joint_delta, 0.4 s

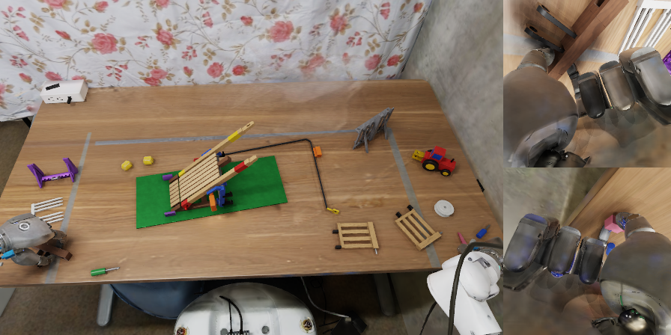R joints -89 -34 17 -121 -18 -75 -2, 329 -616 10, 27 -3 -96, 7 100 -1, 11, tips -39 -155 236, -39 -175 238, -19 -147 138, 2 -149 134, 22 -157 126. L joints 72 70 -6 -67 67 -57 18, 386 501 11, 3 9 -100, 94 -33 0, 15, tips -68 157 223, -69 181 225, -35 155 127, -17 158 124, 2 165 116. Camera 33 -8 896, 56 -3 -83, -6 -100 0

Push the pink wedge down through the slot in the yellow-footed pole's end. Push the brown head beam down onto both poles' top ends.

R498494505487500484509489m500500500r500500500l500500500 L515508484491479497483485
